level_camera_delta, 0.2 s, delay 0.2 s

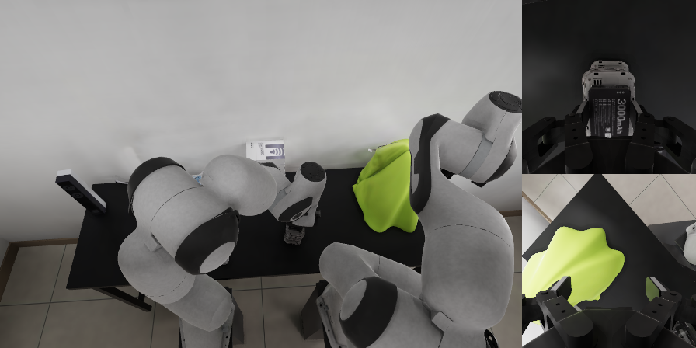R 470 778 438, 2 100 2, -65 3 -76, 85. L 102 1033 433, -6 100 -1, -99 -6 11, 46. Camera 1129, -2 85 52, 100 2 0

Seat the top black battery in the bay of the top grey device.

R500500500500500500500 L501502501500500500460
